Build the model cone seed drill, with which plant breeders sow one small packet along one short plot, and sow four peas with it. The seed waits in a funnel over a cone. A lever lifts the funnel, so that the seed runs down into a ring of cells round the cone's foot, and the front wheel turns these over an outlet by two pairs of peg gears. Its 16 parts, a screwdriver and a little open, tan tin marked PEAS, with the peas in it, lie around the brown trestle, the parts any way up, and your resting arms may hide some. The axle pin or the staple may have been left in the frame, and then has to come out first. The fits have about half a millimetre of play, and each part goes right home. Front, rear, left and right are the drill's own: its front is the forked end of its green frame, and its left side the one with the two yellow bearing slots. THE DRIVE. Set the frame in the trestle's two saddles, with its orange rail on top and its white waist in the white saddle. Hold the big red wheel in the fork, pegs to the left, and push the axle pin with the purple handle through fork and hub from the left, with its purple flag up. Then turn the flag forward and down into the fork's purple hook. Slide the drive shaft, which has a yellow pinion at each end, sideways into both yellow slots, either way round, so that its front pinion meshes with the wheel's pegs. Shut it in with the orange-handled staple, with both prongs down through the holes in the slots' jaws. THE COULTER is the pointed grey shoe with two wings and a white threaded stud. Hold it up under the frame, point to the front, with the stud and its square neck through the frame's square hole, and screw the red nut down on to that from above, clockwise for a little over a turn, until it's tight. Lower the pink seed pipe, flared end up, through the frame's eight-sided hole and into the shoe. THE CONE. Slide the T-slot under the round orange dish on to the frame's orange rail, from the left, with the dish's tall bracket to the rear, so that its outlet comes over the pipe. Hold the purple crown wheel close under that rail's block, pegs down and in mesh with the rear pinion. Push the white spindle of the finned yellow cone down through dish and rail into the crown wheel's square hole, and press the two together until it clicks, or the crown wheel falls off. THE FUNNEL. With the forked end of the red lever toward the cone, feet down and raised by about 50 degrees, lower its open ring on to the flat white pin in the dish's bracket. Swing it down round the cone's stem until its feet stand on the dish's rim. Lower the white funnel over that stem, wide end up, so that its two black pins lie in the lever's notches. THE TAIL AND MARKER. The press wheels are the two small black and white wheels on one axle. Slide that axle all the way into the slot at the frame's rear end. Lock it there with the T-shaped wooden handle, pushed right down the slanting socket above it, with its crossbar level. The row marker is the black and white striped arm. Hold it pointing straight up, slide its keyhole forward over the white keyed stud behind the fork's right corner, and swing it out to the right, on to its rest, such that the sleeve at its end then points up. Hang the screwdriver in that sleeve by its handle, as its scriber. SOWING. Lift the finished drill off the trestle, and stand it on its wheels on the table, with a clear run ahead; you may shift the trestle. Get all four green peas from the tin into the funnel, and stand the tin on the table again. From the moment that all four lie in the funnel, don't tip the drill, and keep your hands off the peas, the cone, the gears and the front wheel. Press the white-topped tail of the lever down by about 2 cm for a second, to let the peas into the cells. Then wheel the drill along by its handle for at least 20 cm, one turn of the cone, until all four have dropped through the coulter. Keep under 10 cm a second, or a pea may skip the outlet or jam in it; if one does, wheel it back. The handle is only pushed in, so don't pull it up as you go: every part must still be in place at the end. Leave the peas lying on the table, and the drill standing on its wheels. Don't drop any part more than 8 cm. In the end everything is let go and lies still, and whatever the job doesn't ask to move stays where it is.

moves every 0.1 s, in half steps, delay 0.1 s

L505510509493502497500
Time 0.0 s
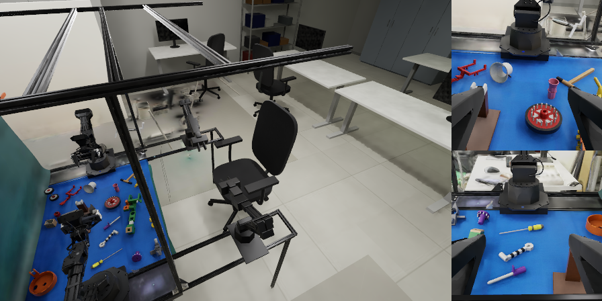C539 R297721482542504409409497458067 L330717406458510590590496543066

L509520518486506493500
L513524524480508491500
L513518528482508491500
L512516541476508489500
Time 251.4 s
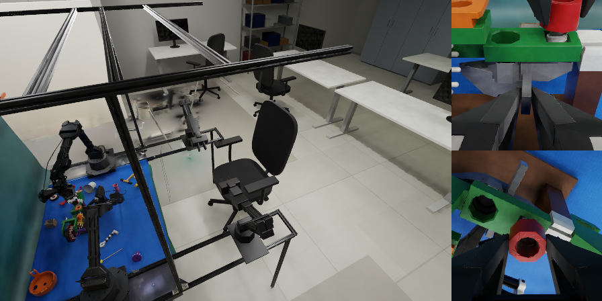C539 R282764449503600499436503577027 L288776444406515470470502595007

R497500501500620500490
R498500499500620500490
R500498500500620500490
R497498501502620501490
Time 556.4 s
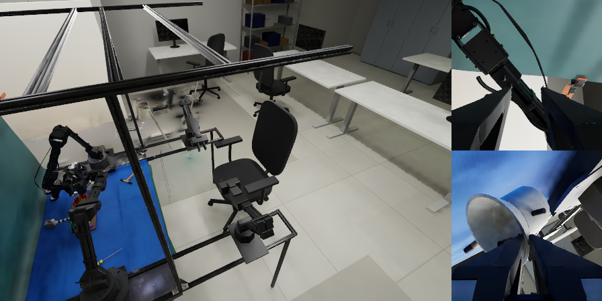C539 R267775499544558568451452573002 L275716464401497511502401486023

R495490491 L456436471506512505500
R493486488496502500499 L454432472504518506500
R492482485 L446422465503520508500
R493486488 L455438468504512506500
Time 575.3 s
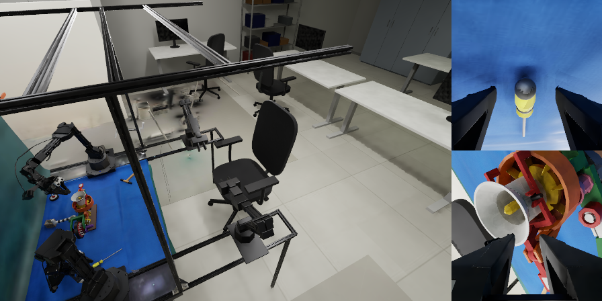C539 R289734443559581501420558514019 L332793371532587539436489576046

L500500500500500500460
L499500502500500500468
L500500500500500500485
L500500500500500500485
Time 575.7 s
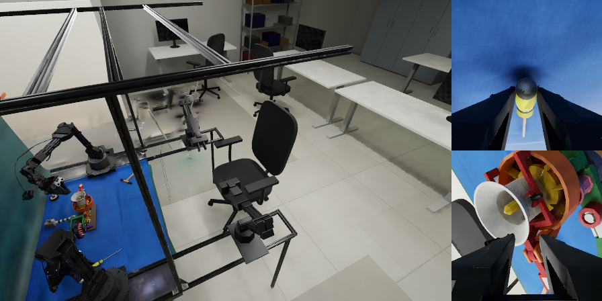C539 R289734443559581501420558514019 L332793371532587539436489576016

L500500500500500500485
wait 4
R483494485486504502500 L504484500500500496490
R466486469473506505500 L511466501500500491490
R447484466466510506510 L478460505505502504490
R439488475467512509510 L438464509509508522490
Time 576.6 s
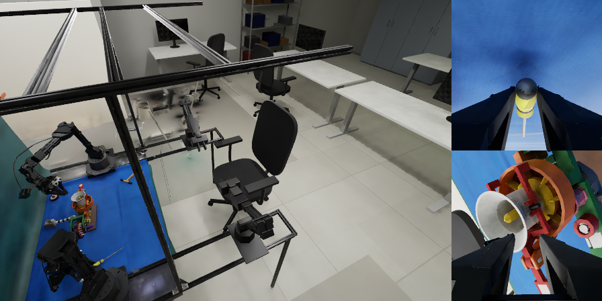C539 R286733440558581492419558510022 L334790371535585539436491576016

R445492485474512508505 L428472508510506527490
R443500493476514509509 L421472509509508528490
R436504499476516509509 L414470513511510529490
R437506501478516509505 L416472514511508527490
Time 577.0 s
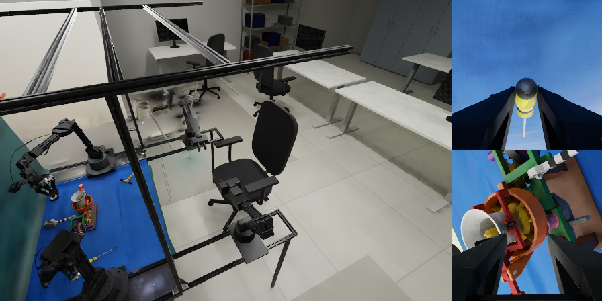C539 R275731436551581471417555507036 L323785373525587542444477580016

R429514511481518511510 L415472511511508527490
R428522517483520512509 L416470509511510529490
R429526520486520511505 L421470509509508528490
R430530527490520511509 L425468509509508528490
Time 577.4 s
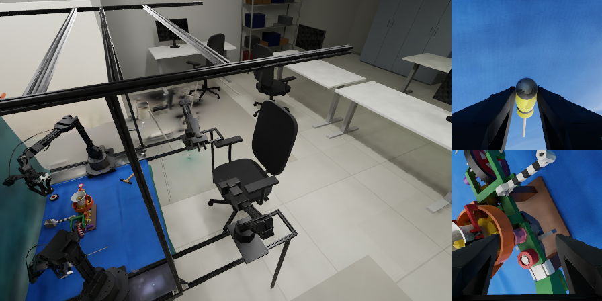C539 R262733438541580456414550511045 L311781374514588546455464582016

R433538535492520512509 L425466509509510528490
R433540539492520512505 L425464509509510528490
R434546542494518513508 L425460509508510530490
R437548545498518514507 L430458509506510529490
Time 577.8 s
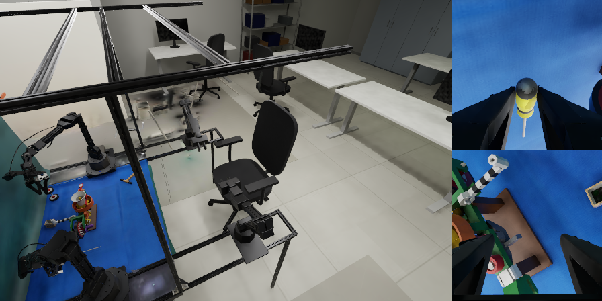C539 R251738444530580447412545518057 L301776376505587549467455583016

R440550547499518513500 L430456507506510529490
R443550551500516513506 L434454509506512529490
R444554553500514513506 L435452507506512529490
R445554556502512514500 L437450508505512531490
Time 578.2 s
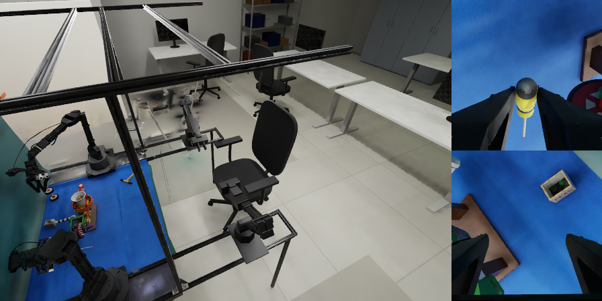C539 R242743451519580444411539526063 L293771377498586552480449584016

R447554557504512515500 L440448509505510531490
R448556559504510515500 L442444510505512531490
R450558560505510518500 L442442510505512531490
R453556562507508519500 L447438510504512533490
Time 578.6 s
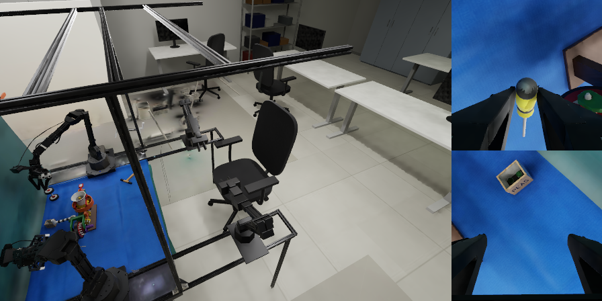C539 R232751461507582443410530532065 L285765379490583554495445583016

R454556565507506519500 L448434511504512533490
R456556565508504517500 L450432512504512533490
R457556568509502518500 L451430515503514535490
R460556570513500519500 L455428516503514535490
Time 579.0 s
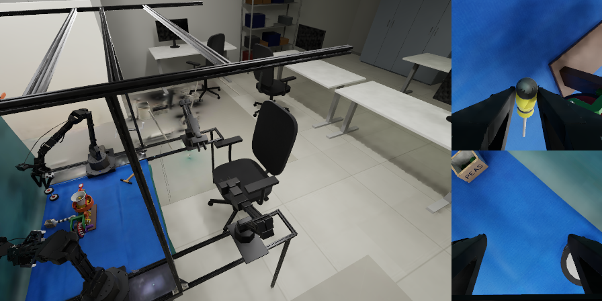C539 R224758471495583444408518535065 L279758381483581557511444582016

R464554572513498519500 L457426517503514535490
R475554568514494518500 L458418522504516539490
R483554565517490515500 L458410529504520544490
R494542541514492509500 L461402535503524546490
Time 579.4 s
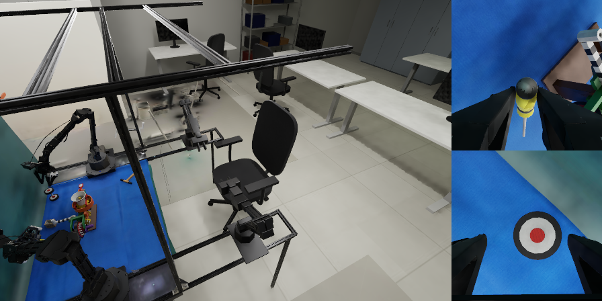C539 R218764483485585449406504533065 L274750383475577559528447580016

R501530522508496502500 L465402537503524546490
R504520511 L470402539503524546490
R505520509 L474400541503524546490
R505520509506502496500 L480402543504526544490
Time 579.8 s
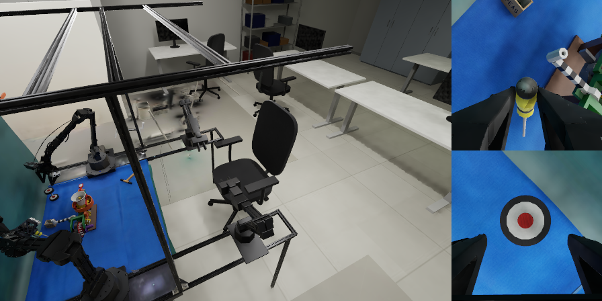C539 R217766486484586451405499530065 L269737390468570564554458573016

R503520508506502496500 L485402546504526544490
R504516506 L490404550504526544490
R503514504 L494406555502526543490
R501510503 L499410559502528543490
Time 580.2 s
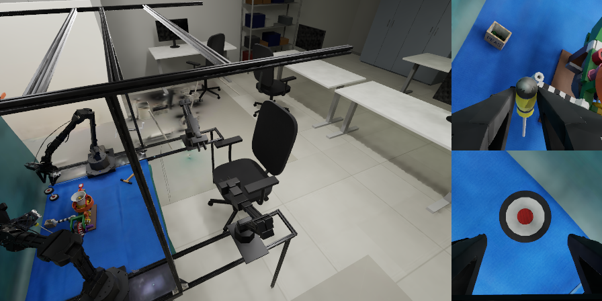C539 R217768487484587452405500531065 L268727398465563569574472562016

R502506501 L500412560505528542490
L503420559505526540490
L503432555503524535490
L502444547504520529490
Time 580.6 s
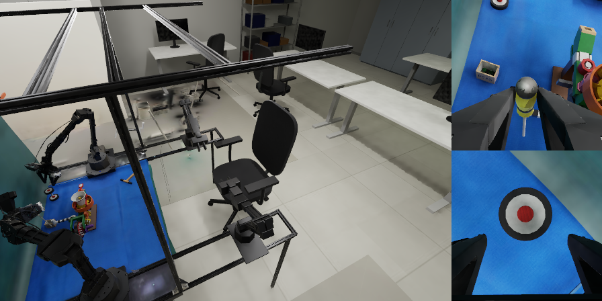C539 R217768487485587453405500531065 L269719406466557575586487549016

L498460541504514524490
L493470534505510522490
L492474527504508520490
L494480517506504511490
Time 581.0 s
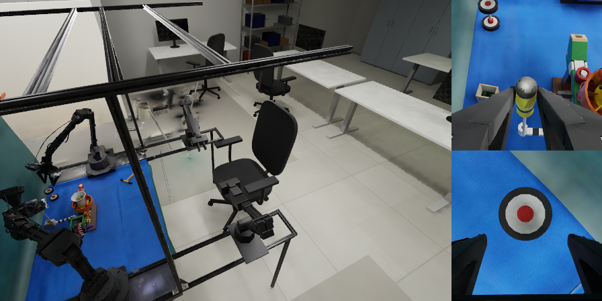C539 R217768487485587453405500531065 L270717413467554578592499540016

L495484511506502507490
L497492507505500504490
L497496505
L498502504504500500490
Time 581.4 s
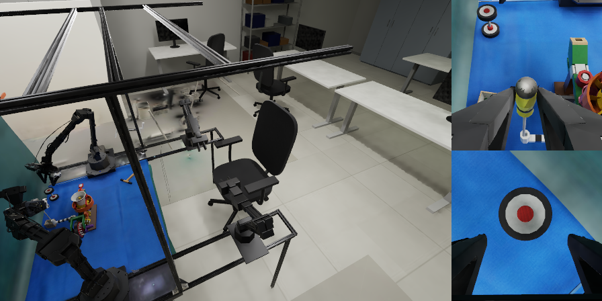C539 R217768487485587453405500531065 L270717414467552579592501538016

L500498504
L498492504
L497488501
L497486501
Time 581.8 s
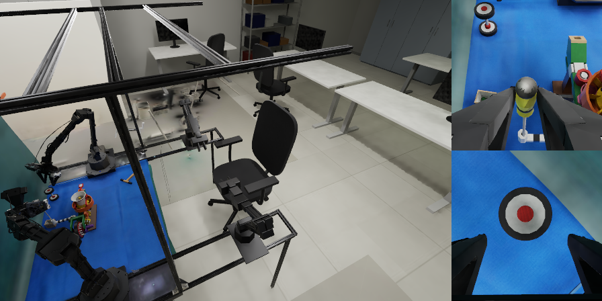C539 R217768487485587453405500531065 L270719414468552579593500538016

L497486501
L497488501
L497488501
L497488501
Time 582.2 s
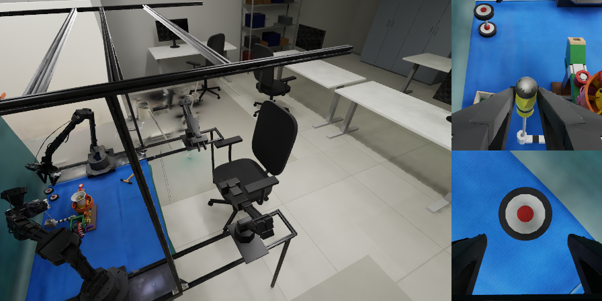C539 R217768487485587453405500531065 L270718414468551580592499538016

L497490501
L497490501
L497490501
L500494500
hold
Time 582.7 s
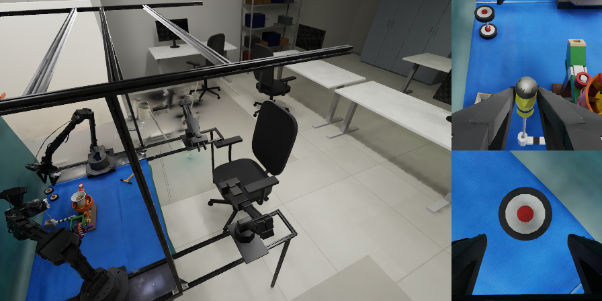C539 R217768487485587453405500531065 L270718415467551580592500538016

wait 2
L500500500
L498504499
L498506499
L500510500
L501514498
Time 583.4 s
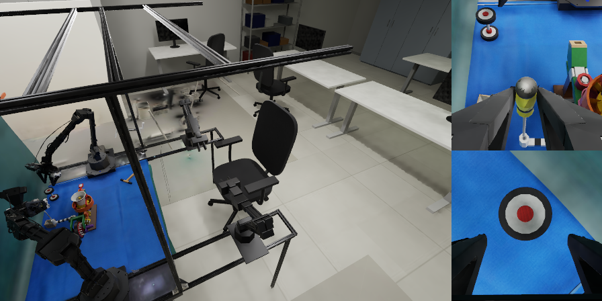C539 R217768487485587453405500531065 L270717415467550580592501538016

L501518498
L501520498
L504524497
L504526497
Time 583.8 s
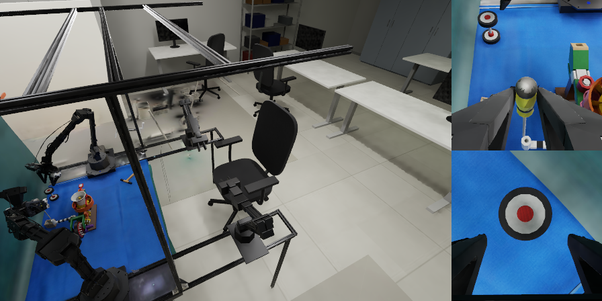C539 R217768487485587453405500531065 L269717415466549580592502538016

L504528500
L504528497
L504528497
L504526497
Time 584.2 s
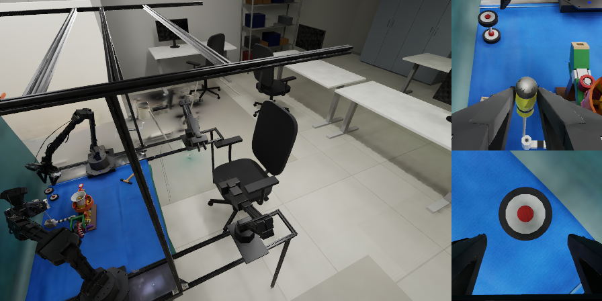C539 R217768487485587453405500531065 L269718415466549580592502538016

L504524497
L504524500
L504522500
L503522499
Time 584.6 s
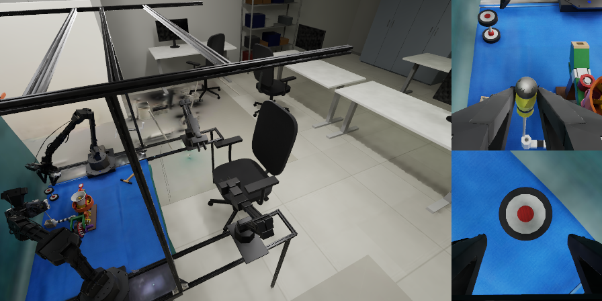C539 R217768487485587453405500531065 L269718415466549580592502538016

L501518498
L503514499
L500508500
L500504500
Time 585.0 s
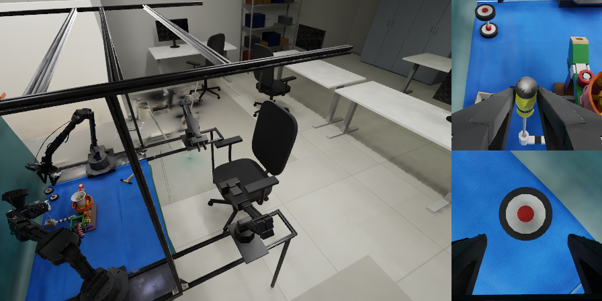C539 R217768487485587453405500531065 L270721414467550580592500538016

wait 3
L500502500
L498506499
L500510500
L500512500
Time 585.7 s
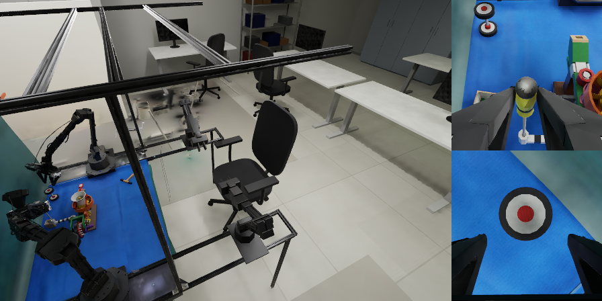C539 R217768487485587453405500531065 L270722415467551580593500538016

L500512500
L498514499
L496518498
L498522499499500502490
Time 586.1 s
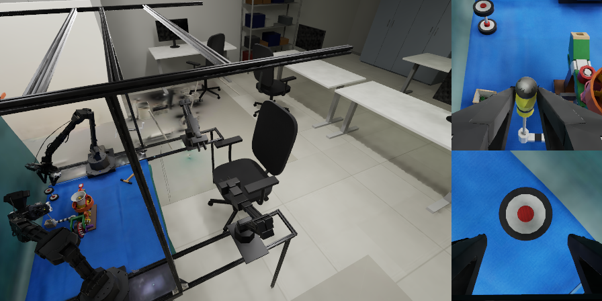C539 R217768487485587453405500531065 L270724415467551580593500538016

L498528499
L498528499
L498532499
L498532499
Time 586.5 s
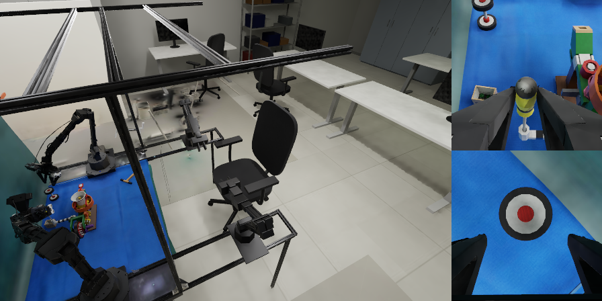C539 R217768487485587453405500531065 L270728415467551580593501538016

L498530499
L498532499
L499532497
L499532497
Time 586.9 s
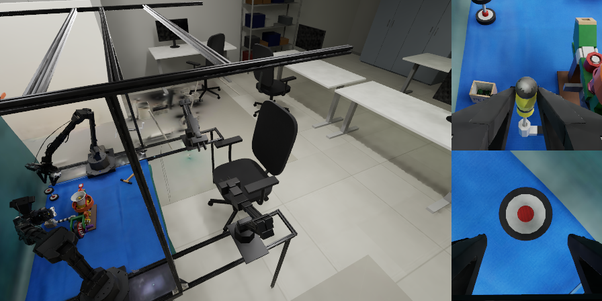C539 R217768487485587453405500531065 L270735415467551580593501538016

L498532499
L498530499
L498520499
L499518497
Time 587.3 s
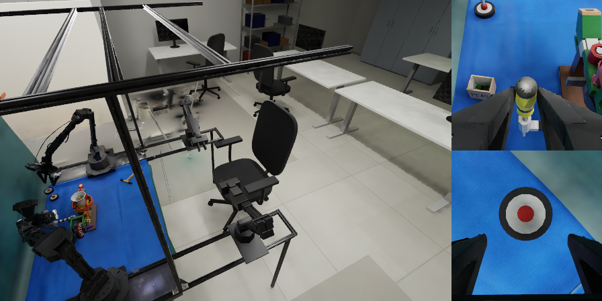C539 R217768487485587453405500531065 L270739415467551580593501538016

L499518497
L501516498
L501514498
L500514500
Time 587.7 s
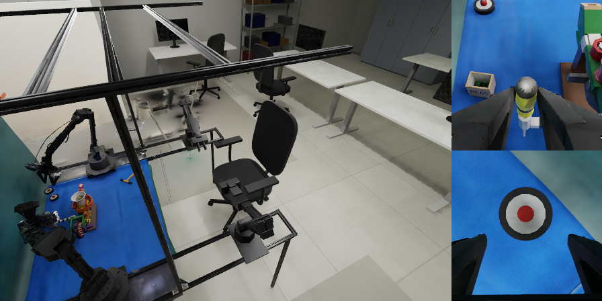C539 R217768487485587453405500531065 L270742414467551580592501538016

L500516500
L500514500501500498490
L502510501
L500504500
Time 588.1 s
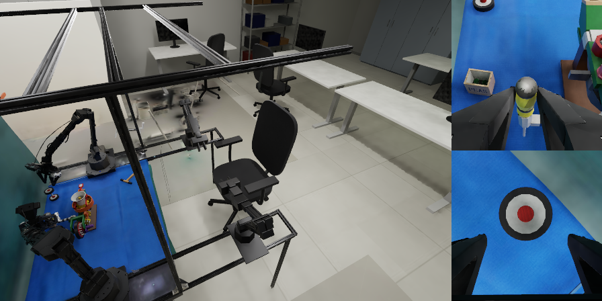C539 R217768487485587453405500531065 L269744415467551580592500538016

hold
hold
hold
hold
R496504494499500502500 L501498498500500500520
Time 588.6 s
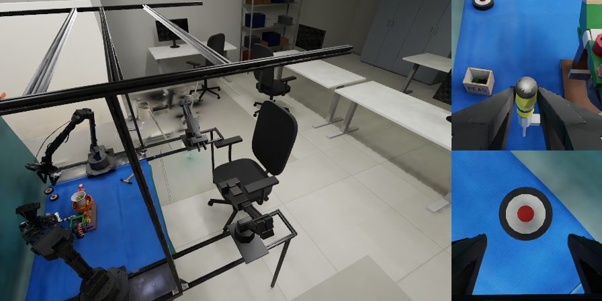C539 R217768487485587453405500531065 L269745415467551580592500538016

R491510487497498505500 L501498498500500500520
R492518483 L503492488501500498515
R495522487 L506488478
R498520490 L505486476
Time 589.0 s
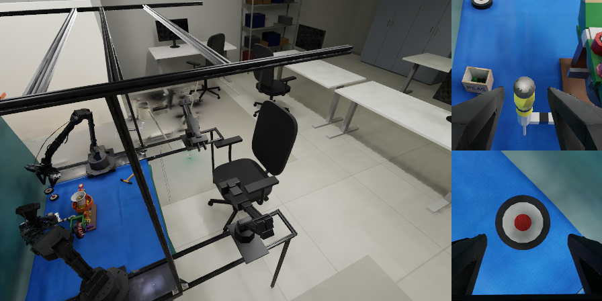C539 R216770485483586452405498531065 L270745414468551580593499538034

R501516494499500497500 L508480479
R502514496 L509482485
R501512498 L511482485
R500512500502500496500 L509482486
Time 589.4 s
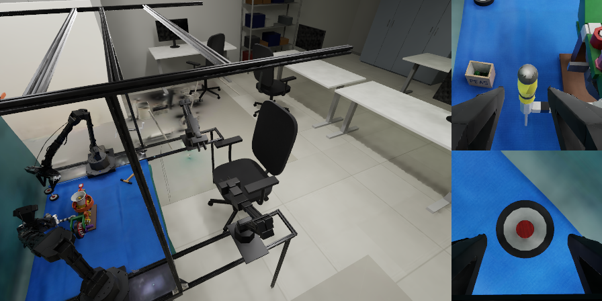C539 R216773484484586452405499531065 L271744411468551580593499538034

R502512501 L509482486501498503500
R501510498 L508484488
R500506500 L504488491
L503492495
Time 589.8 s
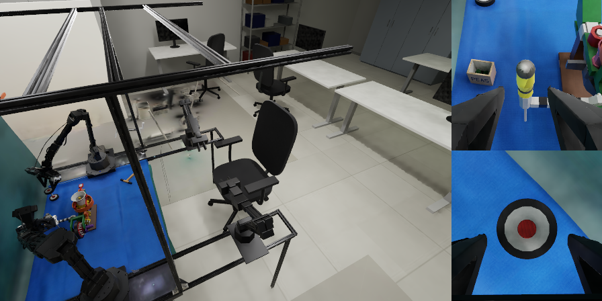C539 R216774484485587452405500531065 L272742409467551580592500538034

L502492496
L503492499
L503492499
L503496499
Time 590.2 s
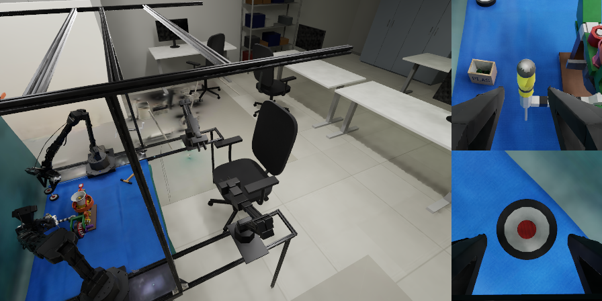C539 R216774483485586452405500531065 L272741408467551580592500538034

hold
hold
hold
R497504496
R495508491499500502500
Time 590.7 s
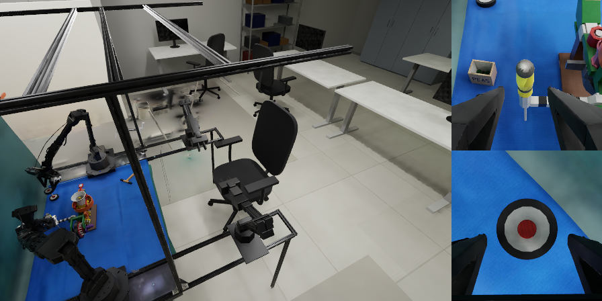C539 R216775483485587452405500530065 L272741408467551580592500538034

R494512489
R495512487
R497506492
R497506492
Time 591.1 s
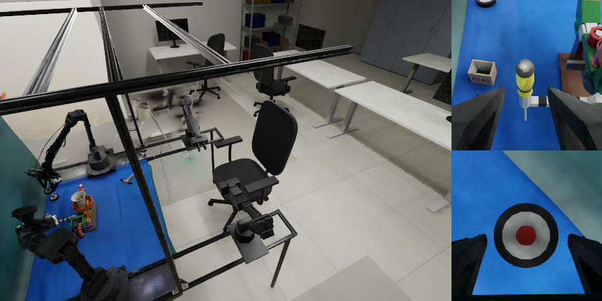C539 R216777482485587452405500530065 L272741408467551580592500538034

R495510491500502500500
R497508492
R497506492
R497506492
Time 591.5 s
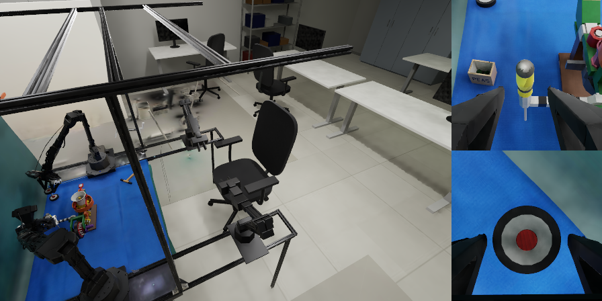C539 R216779482485587453405500531065 L272741408467551580592500538034

R497502492
R498498495
R497496496
R497496496
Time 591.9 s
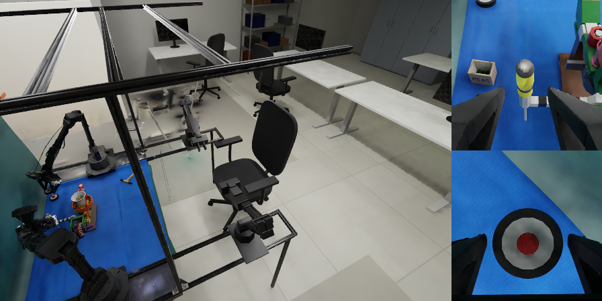C539 R216780481484587453405500531065 L272741408467551580592500538034

R497496496
R497496496
R497496496
R497496496
R497496496
R499498497
R499498497
R498498499
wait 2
R500498500501500498460
R500498500501500498460
R500500500501500498460
R499500502500500500460
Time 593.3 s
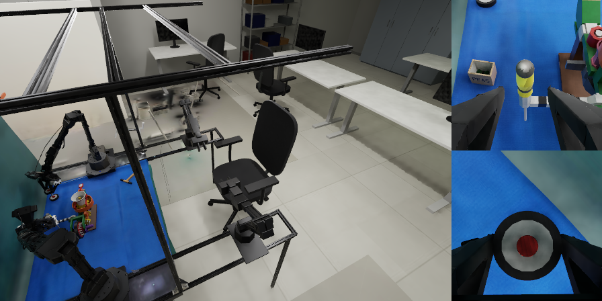C539 R216780481485587453405500531050 L272741408467551580592500538034

R497500501500502500460
R497500501500502500460
hold
hold
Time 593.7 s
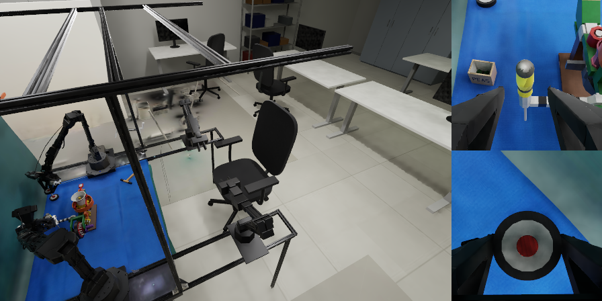C539 R216780481485587453405500531050 L272741408467551580592500538034

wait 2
R510490502503500495490
R519480507505500489490
R534474503506494483490
R542472495506488478490
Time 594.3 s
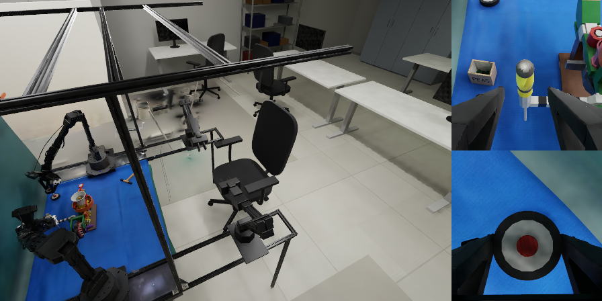C539 R218779481489589455405504532050 L272741408467551580592500538034

R553482492506486469490
R562490490508488464490
R567496489507488461490
R571500489508486460490
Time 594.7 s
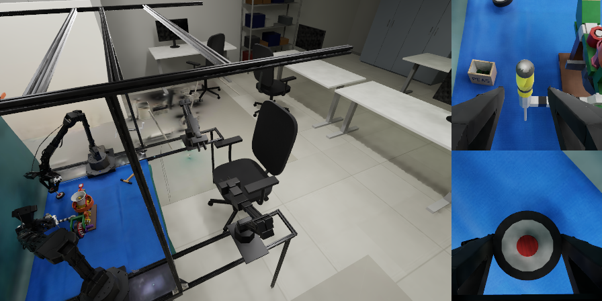C539 R226776480508591458406521526050 L272741408467551580592500538034

R570500491508488460490
R569496490508486460490
R569494490508486460490
R568494492509486458490
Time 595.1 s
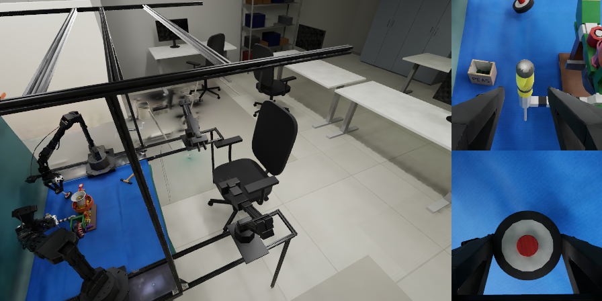C539 R239775479535587465413544522050 L272741408467551580592500538034

R566492496509488458490
R565492498509488458490
R561490498509488458490
R559490497509488458490
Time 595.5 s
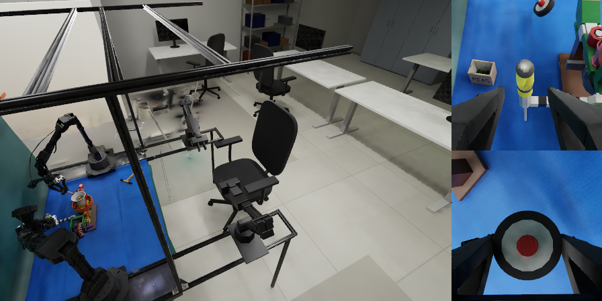C539 R249774478557577472425563520050 L272741408467551580592500538034

R556492498509490458490
R555492501509490458490
R552492502509490458490
R549494503511490459490
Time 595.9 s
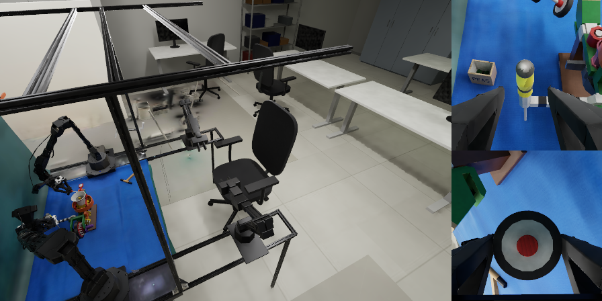C539 R256773478573564479439576522050 L272741408467551580592500538034

R545496503511490459490
R542496504511490459490
R538496504509492462490
R533496505510494465490
